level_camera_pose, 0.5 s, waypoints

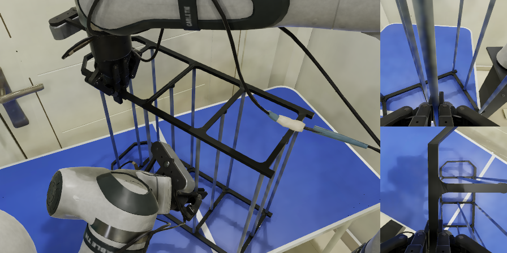R -147 463 519, -2 100 1, 60 1 80, 13. L 23 666 405, 67 64 38, 50 0 -87, 9. Camera 888, 0 73 68, 100 0 0
R463616380498600501560501580013 L506666351567564538550500413009

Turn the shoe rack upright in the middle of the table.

R464604380500600500559500581000 L506653352566564540552500414000
